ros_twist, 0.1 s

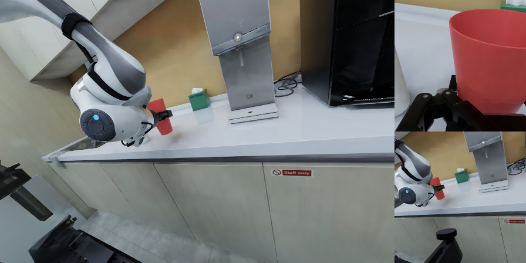R 556 -17 107, 90 35 -26, 36 -93 0, 75. Camera 111 -437 222, 80 47 -37, 37 -87 -31

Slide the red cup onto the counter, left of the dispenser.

twist: {linear: {x: -0.013, y: 0.058, z: -0.039}, angular: {x: -0.01, y: 0.00, z: 0.08}}
gripper: {position: 0.065}
